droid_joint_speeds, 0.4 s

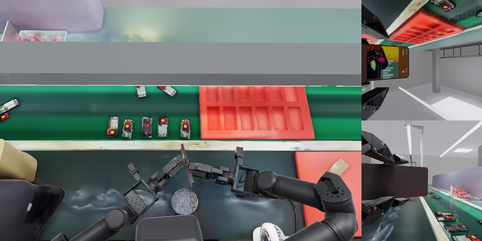R joints 78 -115 -34 -113 -144 13 49, 355 -72 228, 22 97 0, 1 0 -100, 77. L joints -1 40 -47 -126 112 -8 2, 395 -51 230, 68 -73 1, -1 0 100, 100. Camera 67 -26 1334, 41 -1 -91, 0 -100 1

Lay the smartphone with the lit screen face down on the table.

[-0.03, 0.04, 0.01, -0.04, 0.04, -0.02, -0.08, 0.39, 0.15, 0.22, 0.09, -0.14, 0.07, -0.01, -0.11, 0.08]
